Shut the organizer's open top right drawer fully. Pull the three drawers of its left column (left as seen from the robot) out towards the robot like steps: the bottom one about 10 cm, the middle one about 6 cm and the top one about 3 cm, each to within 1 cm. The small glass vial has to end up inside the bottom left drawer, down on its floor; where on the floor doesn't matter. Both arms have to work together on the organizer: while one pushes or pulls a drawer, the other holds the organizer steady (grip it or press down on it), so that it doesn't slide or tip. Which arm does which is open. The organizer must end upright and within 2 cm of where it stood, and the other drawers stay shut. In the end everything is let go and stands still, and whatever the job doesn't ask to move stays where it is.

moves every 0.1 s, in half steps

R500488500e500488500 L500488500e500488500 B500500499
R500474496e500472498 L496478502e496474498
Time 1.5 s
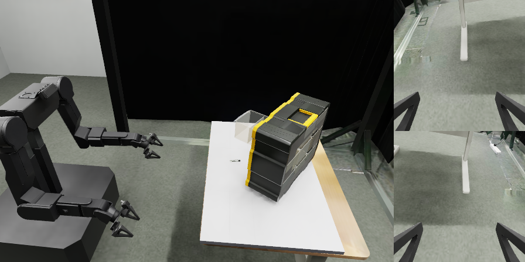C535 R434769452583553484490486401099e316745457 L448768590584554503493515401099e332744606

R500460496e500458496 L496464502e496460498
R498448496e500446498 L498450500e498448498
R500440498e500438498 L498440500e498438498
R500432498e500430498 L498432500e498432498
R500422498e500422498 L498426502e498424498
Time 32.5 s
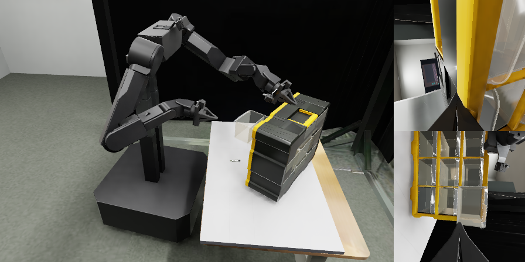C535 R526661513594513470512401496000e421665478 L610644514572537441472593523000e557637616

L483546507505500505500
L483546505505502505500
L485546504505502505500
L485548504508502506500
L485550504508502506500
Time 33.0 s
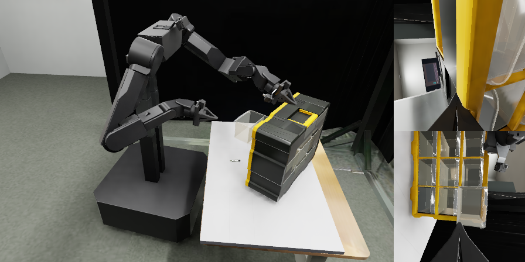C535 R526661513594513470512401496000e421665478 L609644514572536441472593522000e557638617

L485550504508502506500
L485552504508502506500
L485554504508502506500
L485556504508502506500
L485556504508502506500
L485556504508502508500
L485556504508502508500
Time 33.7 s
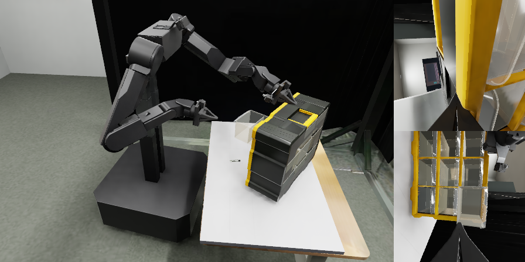C535 R526661513594513470512401496000e421665478 L609644514573535441473594522000e557638617

L485558506508502508500
R524496481502498501500 L485558504508502508500
R548496464 L485560506508502508500
R551486453495500495500 L485560506508502508500
R553490450495500497500 L485562506508502508500
R553500450496498501500 L485562506510502508500
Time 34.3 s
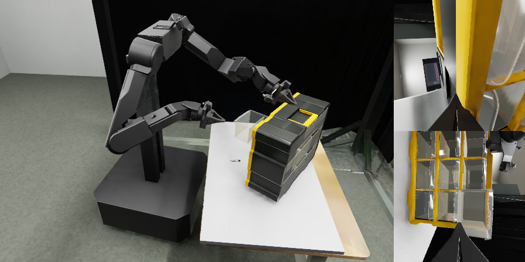C535 R535661508595515474514401493000e427664474 L609644514573535440473594521000e557638617

R549492453 L485562506510502508500
R549490451 L485562506510502508500
R553498452498500501500 L485564506510502508500
R540492458 L485564506510502508500
R539492454 L485564506510502508500
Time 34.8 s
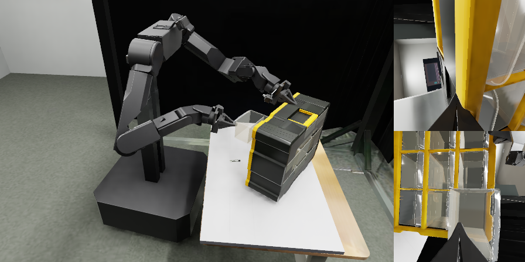C535 R546661499596514474513401495000e435663470 L609644514573534440473594522000e557638617

R542498457 L486564508510502508500
R555496443 L486564508508502508500
R556492439 L486564508509502510500
R553494442 L486564508511502509500
R549494445 L486564508511502509500
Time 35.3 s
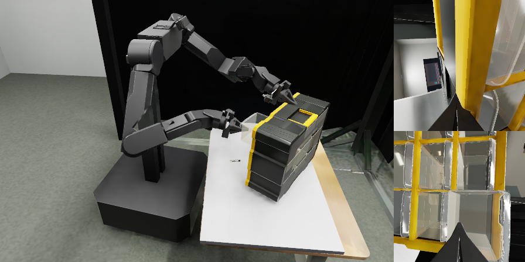C535 R558661491596514475513401495000e442663468 L609644514573534440474594521000e557639617

R534494457 L486564508511502509500
R527494463 L486564508511502509500
R526494466 L486564508511502509500
R525492464 L486564508511502509500
R521492469 L486562508511502509500
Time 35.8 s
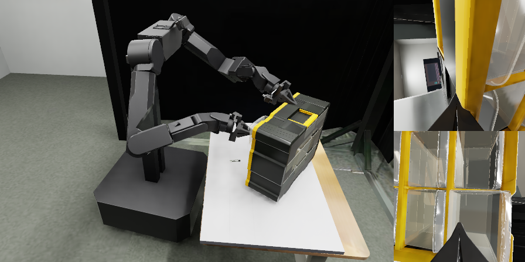C535 R564662485596514475513401496000e447662467 L609644514573534440474594521000e557639617

R516492475 L486562508511502509500
R516492477 L486562508511502509500
R516492477 L486560508511502509500
R516492477 L486560508511502509500
R515492477 L486560508511502509500
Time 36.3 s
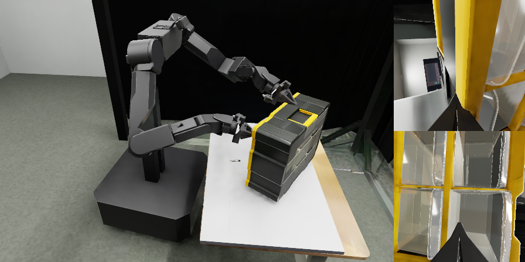C535 R567662483596514474514401496000e449661466 L609644514573534440474594521000e557639617

R513492480 L486558508511502509500
R508492483 L486558508511502509500
R505492486 L486558508508502508500
R503492489 L485556506508502508500
R503492489 L486558508511502509500
R503492489 L486558508509502510500
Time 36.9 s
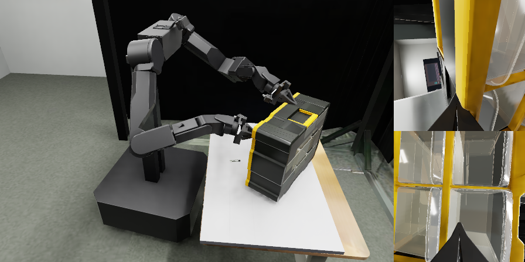C535 R568662481596514474514401496000e449661466 L609644514573534440474594522000e557638617

R504492491 L485558506508502508500
R502494493 L486558508508502508500
R501496496 L486558508509500510500
L486558508509500510500
L485558506509502510500
